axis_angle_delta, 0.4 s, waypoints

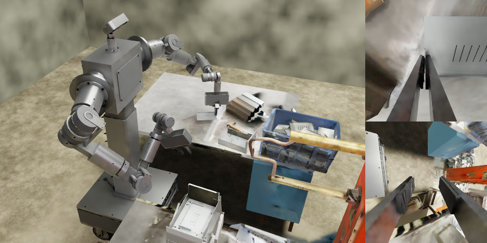R 376 -72 178, 42 27 -87, 90 0 44, 40. L 381 558 56, 0 0 -100, -91 -41 0, 2. Camera 864 -1474 1404, -28 78 -56, 94 34 0

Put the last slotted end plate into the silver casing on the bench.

right position: 0.0 0.0 0.0; rotation: 0.32 0.05 -0.95 0.1; gripper: 3.8
left position: 13.3 -2.9 2.5; rotation: 0.08 -0.84 -0.54 10.4; gripper: 0.0
